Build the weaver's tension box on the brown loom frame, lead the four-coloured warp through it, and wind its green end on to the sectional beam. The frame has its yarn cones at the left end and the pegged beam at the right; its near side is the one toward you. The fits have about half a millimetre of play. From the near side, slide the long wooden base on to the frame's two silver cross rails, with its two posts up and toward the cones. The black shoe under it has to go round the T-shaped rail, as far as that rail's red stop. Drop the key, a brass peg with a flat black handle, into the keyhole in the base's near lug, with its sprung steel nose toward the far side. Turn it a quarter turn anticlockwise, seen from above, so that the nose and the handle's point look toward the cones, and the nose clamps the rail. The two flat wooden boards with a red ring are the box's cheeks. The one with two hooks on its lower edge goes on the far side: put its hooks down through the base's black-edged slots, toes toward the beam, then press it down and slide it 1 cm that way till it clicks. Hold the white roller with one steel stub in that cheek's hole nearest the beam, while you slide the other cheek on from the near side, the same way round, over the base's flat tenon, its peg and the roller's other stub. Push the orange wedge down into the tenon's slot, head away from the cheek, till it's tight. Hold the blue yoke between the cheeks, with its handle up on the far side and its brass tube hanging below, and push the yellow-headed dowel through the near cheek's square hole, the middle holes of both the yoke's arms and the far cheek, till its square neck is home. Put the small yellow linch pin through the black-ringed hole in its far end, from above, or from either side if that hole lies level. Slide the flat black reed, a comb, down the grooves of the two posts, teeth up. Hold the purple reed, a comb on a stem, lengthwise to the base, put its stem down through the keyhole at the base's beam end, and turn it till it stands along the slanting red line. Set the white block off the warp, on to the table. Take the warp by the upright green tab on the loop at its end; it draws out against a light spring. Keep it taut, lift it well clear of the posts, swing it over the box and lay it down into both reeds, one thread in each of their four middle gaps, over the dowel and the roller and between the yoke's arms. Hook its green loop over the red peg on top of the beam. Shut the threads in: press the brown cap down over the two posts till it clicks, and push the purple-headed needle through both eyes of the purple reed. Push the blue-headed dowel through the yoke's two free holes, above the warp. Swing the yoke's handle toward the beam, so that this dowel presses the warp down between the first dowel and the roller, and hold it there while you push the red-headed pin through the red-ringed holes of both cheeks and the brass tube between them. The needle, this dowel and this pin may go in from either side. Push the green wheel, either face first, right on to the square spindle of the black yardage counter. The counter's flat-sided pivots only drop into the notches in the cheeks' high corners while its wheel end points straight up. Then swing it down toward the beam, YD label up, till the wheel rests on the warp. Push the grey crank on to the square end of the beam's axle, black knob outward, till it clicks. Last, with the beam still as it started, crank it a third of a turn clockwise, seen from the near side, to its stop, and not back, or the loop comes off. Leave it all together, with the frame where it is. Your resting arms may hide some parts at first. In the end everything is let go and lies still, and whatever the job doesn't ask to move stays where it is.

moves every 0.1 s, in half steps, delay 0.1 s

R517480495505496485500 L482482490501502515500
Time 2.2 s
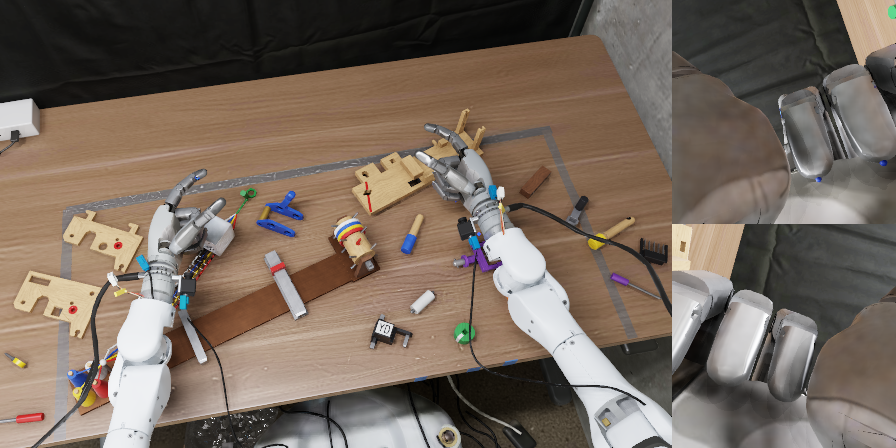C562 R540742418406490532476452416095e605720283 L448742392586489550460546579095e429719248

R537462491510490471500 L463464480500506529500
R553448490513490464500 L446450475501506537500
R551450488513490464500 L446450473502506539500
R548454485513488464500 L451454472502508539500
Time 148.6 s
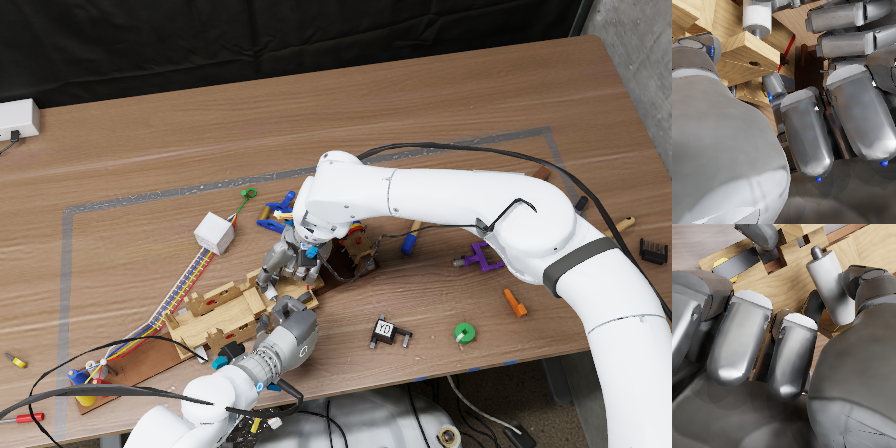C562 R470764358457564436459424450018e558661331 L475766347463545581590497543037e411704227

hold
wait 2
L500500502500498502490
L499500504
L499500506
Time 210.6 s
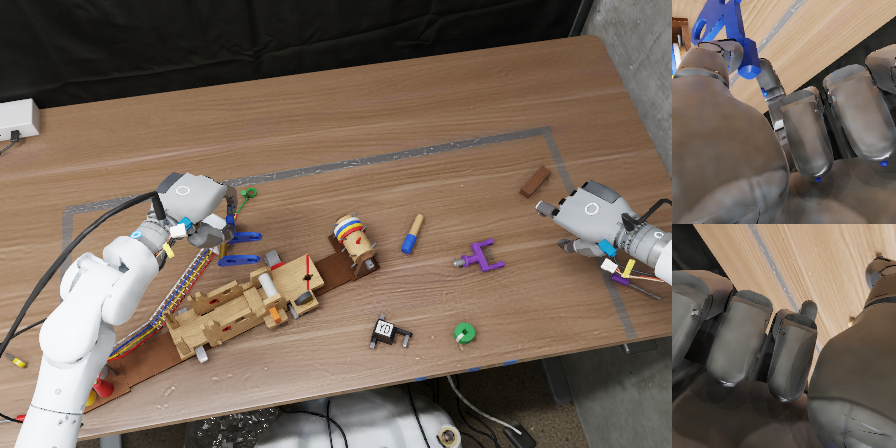C562 R598744378511590541550531419045e646680255 L457731372518596519499481598012e412705242

R559530510501504474500 L456474444504482480492
R557534510502504472500 L453482439502480480492
R553538509502502472500 L454484437502480478492
R548538506501502476500 L458488445502480478492
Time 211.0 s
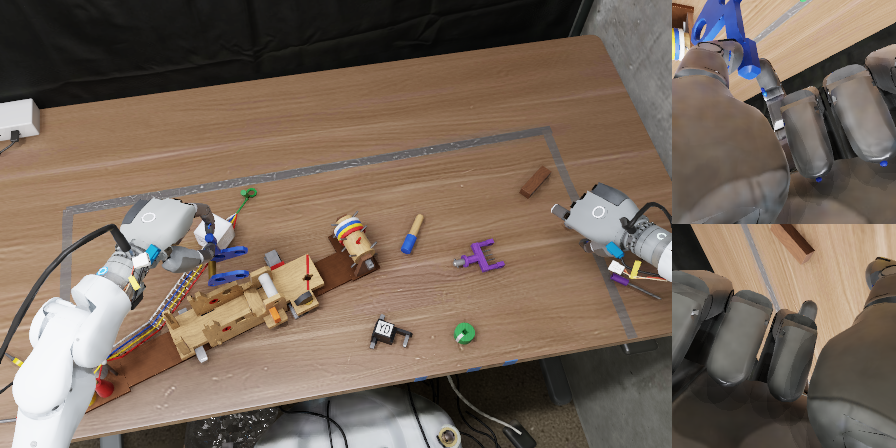C562 R610750380530585543553522418045e646680256 L449727360530593523484481597012e413706226

R546542505501502474500e497512505 L456492444502480478492
R545548507502502472500e494516507 L457494440503478476492
R533540509502502478500 L460496447502482480492
R526540511502502478500 L461500449502482480492
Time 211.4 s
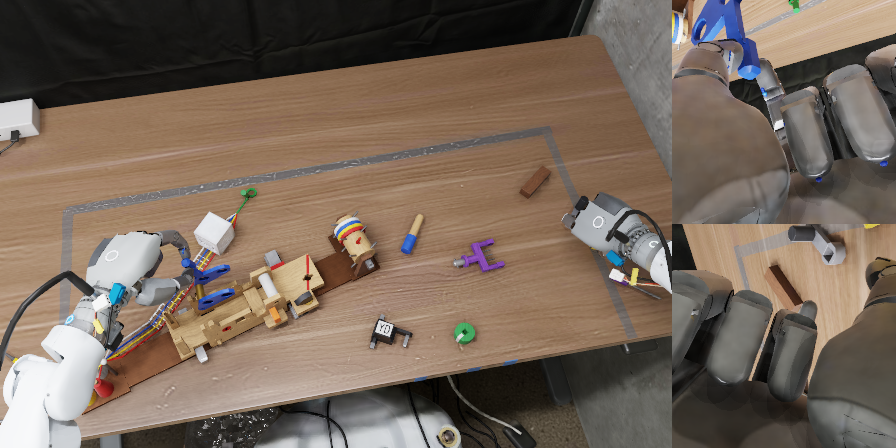C562 R619758382545578544556514418045e646680257 L442727349540587528469484594012e419708211

R524542511501502476500 L462498454502482480492
R519542506500500478500 L468502457502482482492
R511528504501500486500e491526504 L475498471502488488492
R509524504500502492500e490532500 L480498476502490490492
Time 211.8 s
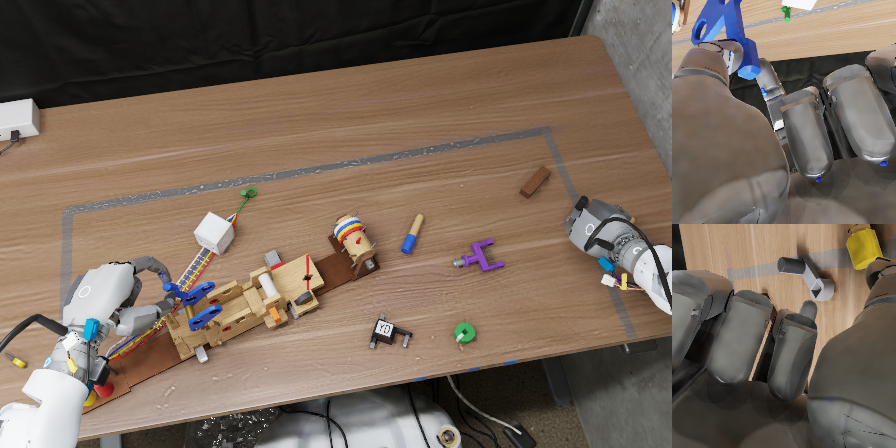C562 R624766383557569544557506418045e645682260 L436728341547582533458488590012e426709201

R506520509 L482498480502490490492
R508516510501500496500 L484500480502490490492
R509514508 L487498485502492492492
R505512505 L488496487501494494492
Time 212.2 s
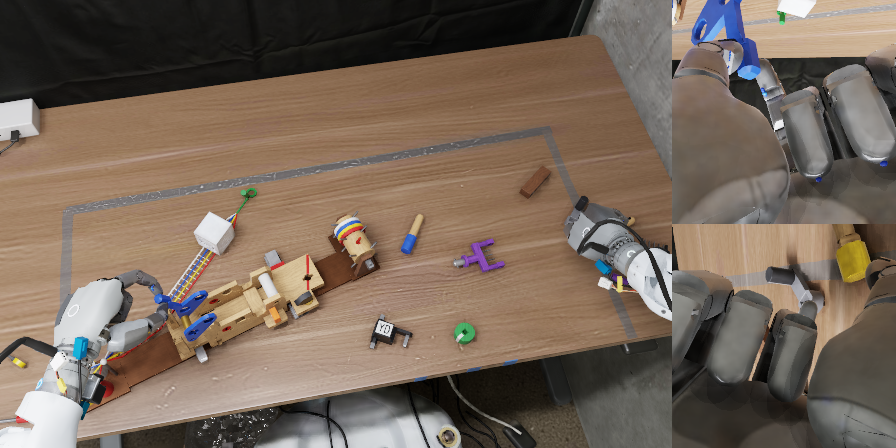C562 R625770384558568544556505417045e644686261 L433729338550579536452490587012e429710196

R505510507500500498500e494518501 L488494489503494495492
R507510507e492520498 L488494489504494493492
R505510507502502498500 L488496489502494492492
R503506505 L489496494501494496492
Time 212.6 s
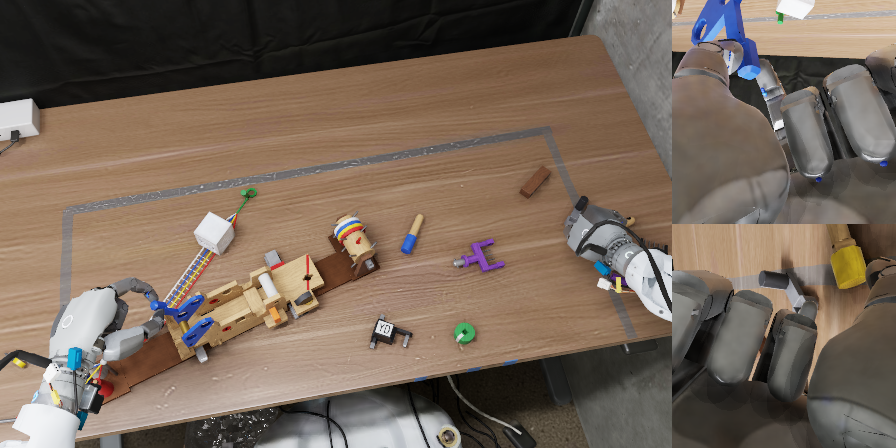C562 R626772385560567544556504417045e643688261 L432729335552577538450492586012e431710194

L492496498
L496492499
R504498503 L496492501
R504498503 L496492501
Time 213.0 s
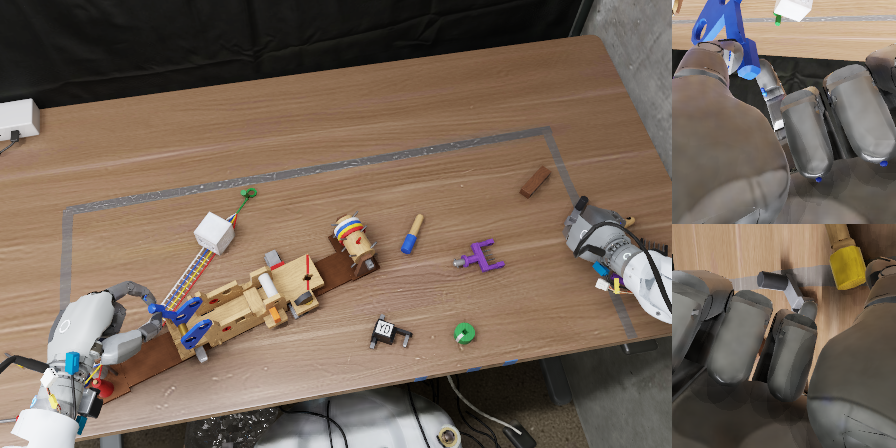C562 R626772385560567544556504417045e643689261 L432729335552576538449493585012e432710193

L496494501
L496494501
L498496502
hold
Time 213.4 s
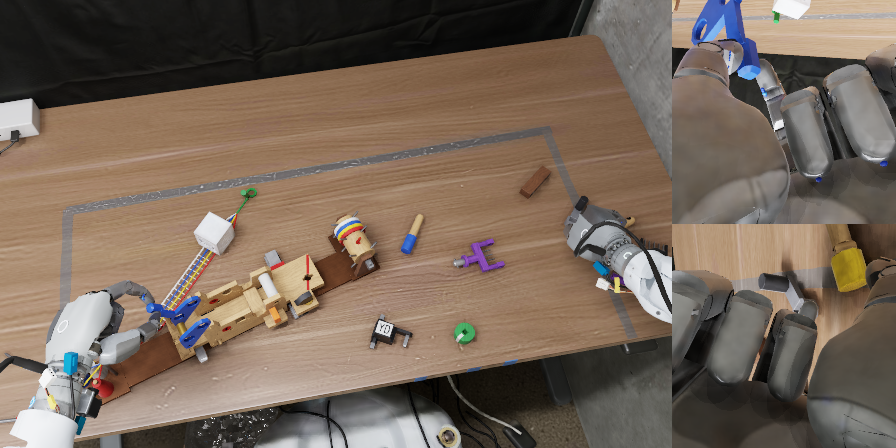C562 R626772385560567544556504417045e642689262 L431729335552576539448492585012e432710193

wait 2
R504512503500500500494
R507522506498500500494
R507526507
R503514505
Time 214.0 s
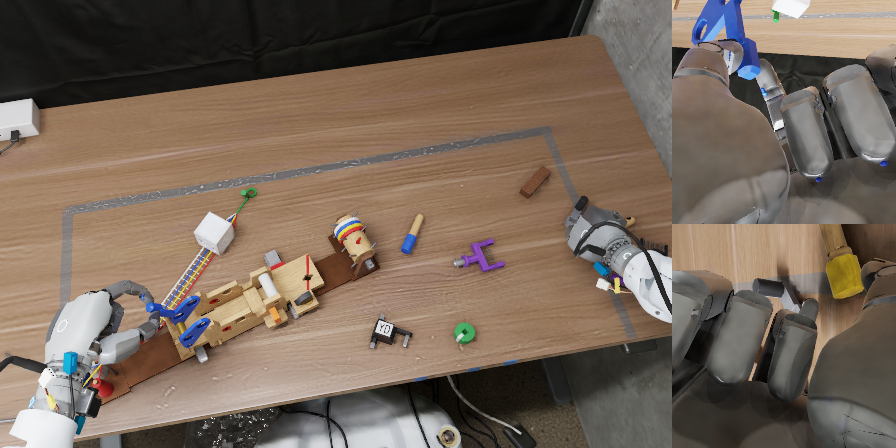C562 R628775386560567544556504417040e642690263 L431729335552576539448492585012e432710193

R501512504
R501512504
R503514505
R503514505
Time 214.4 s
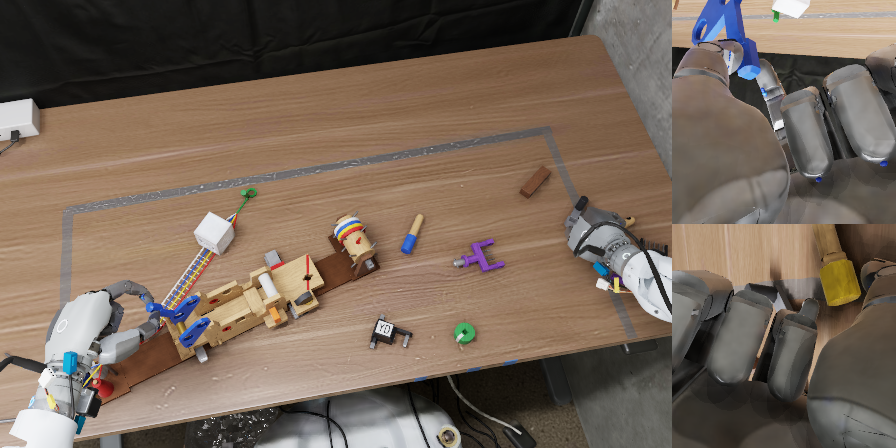C562 R629778387560567543556503417040e641691264 L431729335552576539448492585012e432710193

R502508502
R500506502502502500491
R500506502502500500491
R500508500
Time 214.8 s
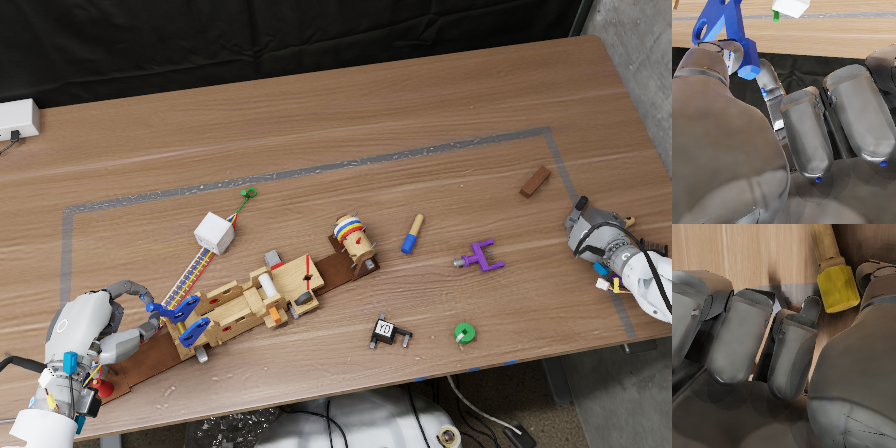C562 R630779388561566544556504417030e641692265 L431729335552576539448492585012e432710193

R500506500
R498504502500500502470
R498502500500500502470
R498500500500500502482
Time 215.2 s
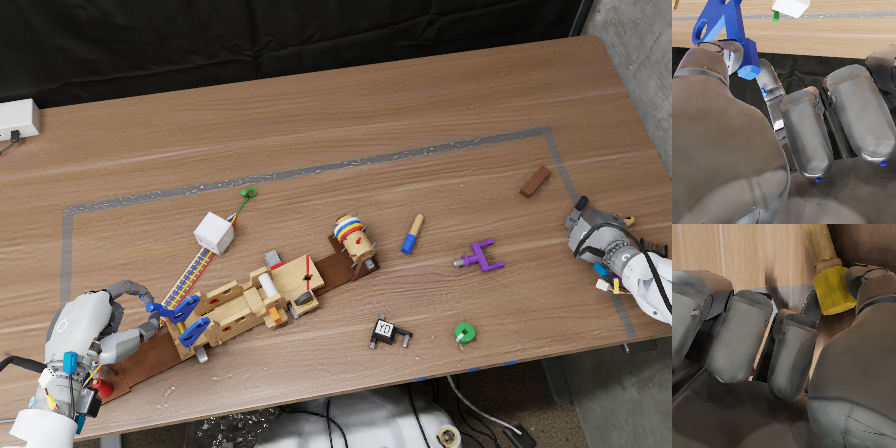C562 R630780388561566544555504417021e641692265 L431729335552576539448492585012e432710193

R496502499500500502482
R496502499500500500482
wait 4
R500470498 L516502520
R500440498 L533504537
R503448505 L531502529
R485458495 L532498531
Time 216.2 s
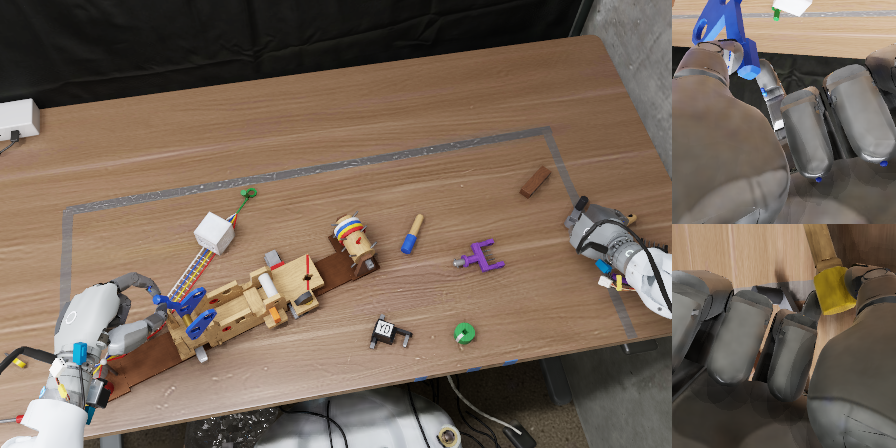C562 R629772388560567544555505417021e642689263 L435729340552576539448492585012e432712197

R462462476 L534498542
R448454473 L545496548
R444462472500494500490 L544504546
R439472469500490500490 L541516541
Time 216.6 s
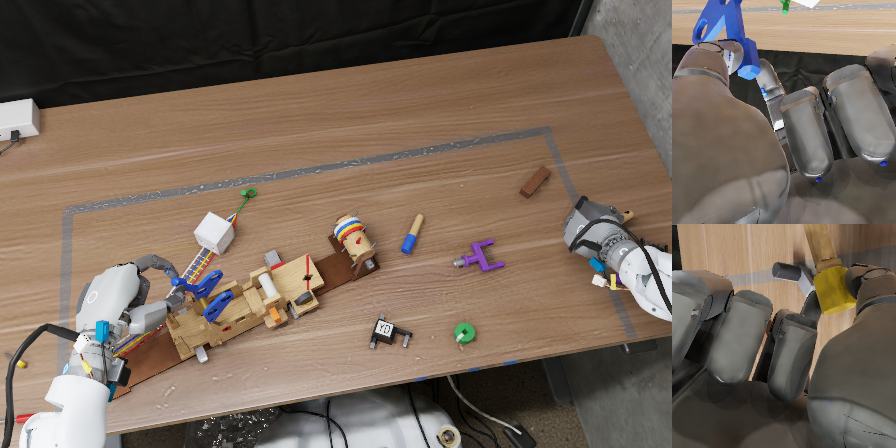C562 R620766383560567544556504417021e643687260 L441729348552576539447492585012e432715203

R437476467500488500490e501502474 L537524538
R458484477500492500490e500506480 L525518526
R460486478502490500490 L514524511
R450482474502486498490 L504536503
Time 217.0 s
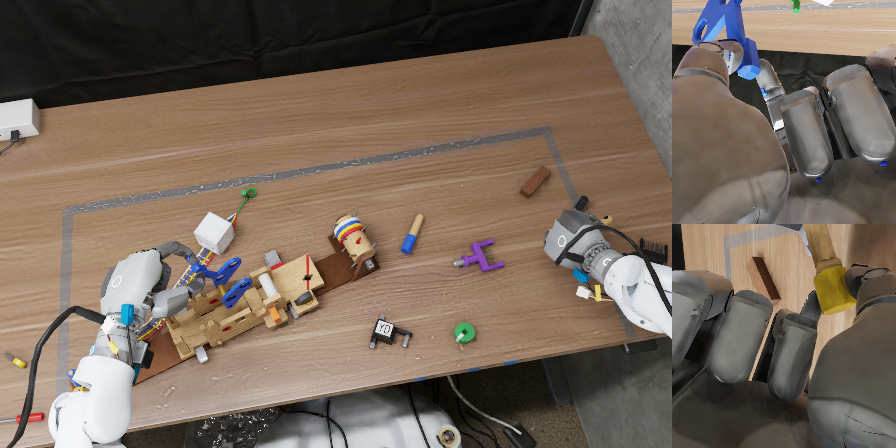C562 R610762378557567548562504422021e644687256 L446733353552576540448492585012e432717207

R435484466500482500490 L502546500
R458488477500488500490 L502534498
R458488477502486500490 L502518498
R446486473502482500490 L502506498
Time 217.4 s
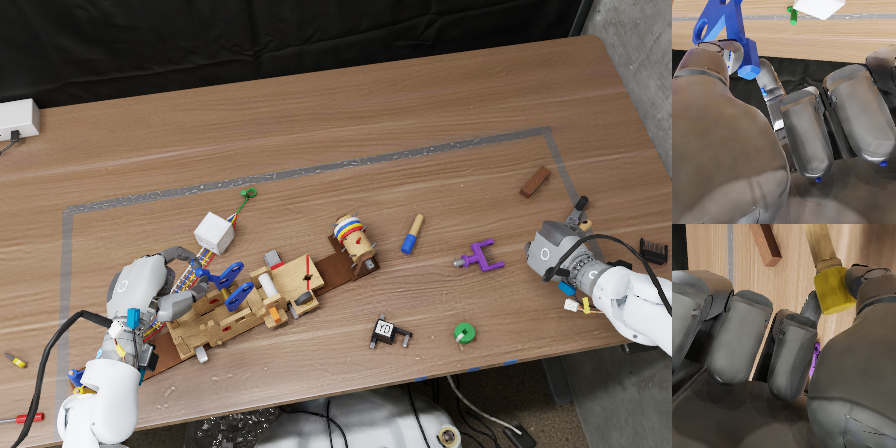C562 R600760372552566554570504428021e645686254 L446738353552576539448492585012e433718207

R435486466500480500490 L502504498
R458490477500486498490 L502504498
R455490479502484498490
R446490473502480500490
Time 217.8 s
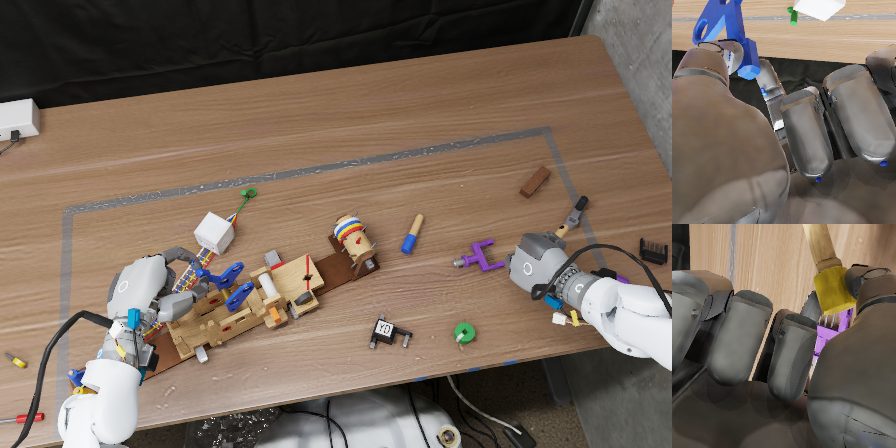C562 R590758367545566560578504437021e645684252 L446738353552576539448492585012e433718207

R433488466500478500490
R458490477500486500490
R455490479502484500490
R446492473502480498490
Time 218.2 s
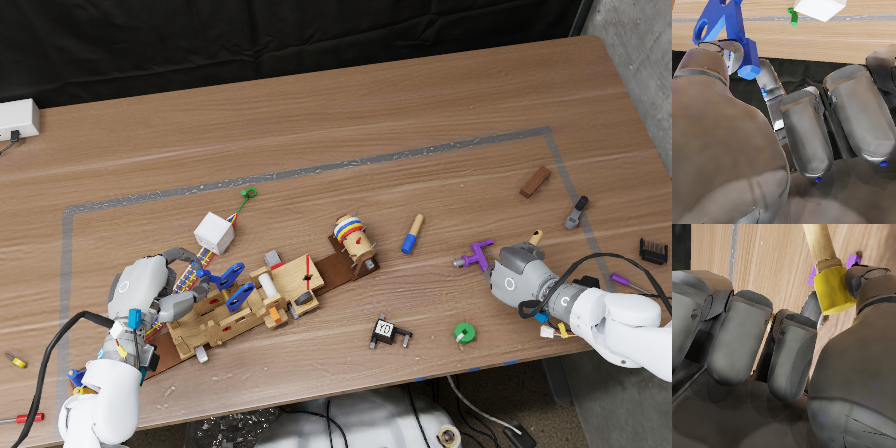C562 R579757362537566565585505447021e646683253 L446739353552576539448492585012e433718207

R433492466500476498490
R454496476500484500490
R456494477500484500490e497508504
R444492472500480500490e496508507
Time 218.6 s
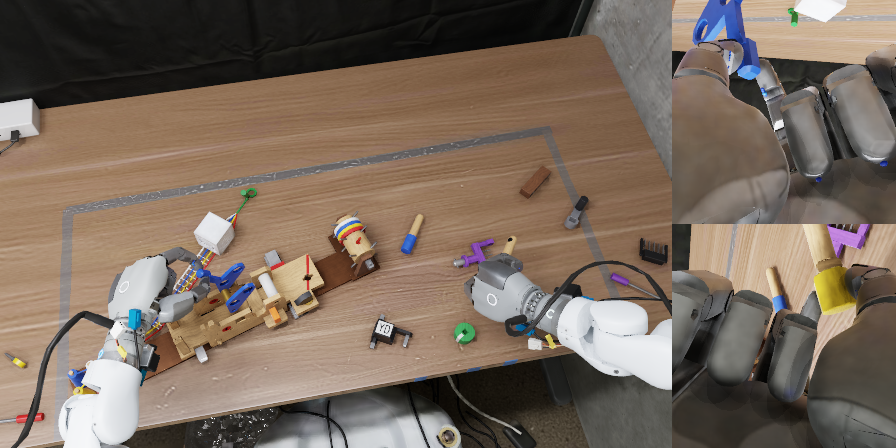C562 R569756356529566570591504459021e646682254 L446739353552576539448492585012e433718207

R431490470502476500490
R453492482502484500490
R453494478500484500490
R442492474502478500490
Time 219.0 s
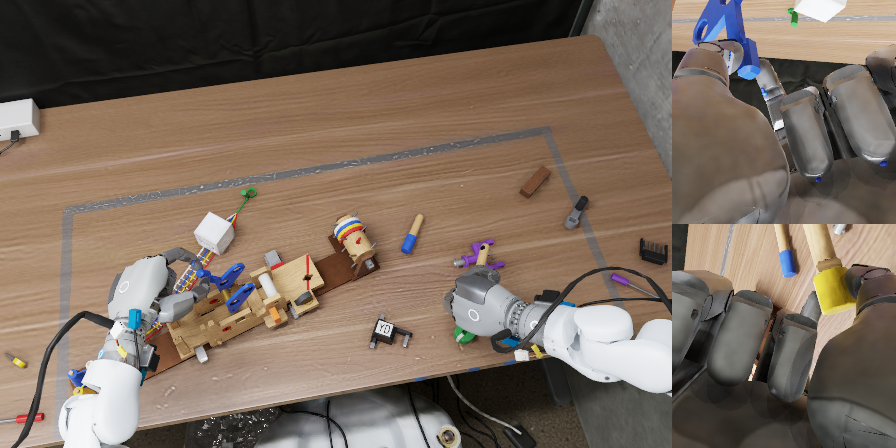C562 R558755351520566573595504470021e645683257 L446739353552576539448492585012e433718207

R431492468502474500490e494514521
R453494478502484500490e492524511
R451492482502484500490
R441492478502480500490
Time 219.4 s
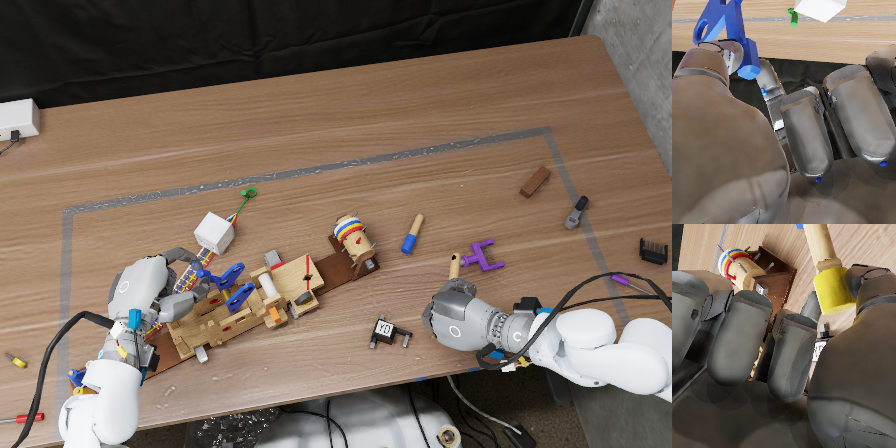C562 R547754345509565575599505484021e644685260 L446739353552576539448492585012e433718207

R431494470500476500490e487522532
R453494480502482500490e487532516
R449490481502482502490
R441492478502480500490
